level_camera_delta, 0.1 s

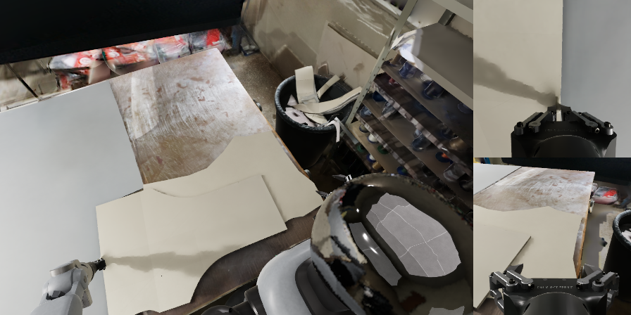R 350 938 492, -54 58 61, 75 1 66, 102. L -518 1060 220, -17 90 40, -94 -2 -35, 9. Camera 1119, 0 84 55, 100 0 0

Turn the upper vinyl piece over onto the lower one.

L502507500500500498491
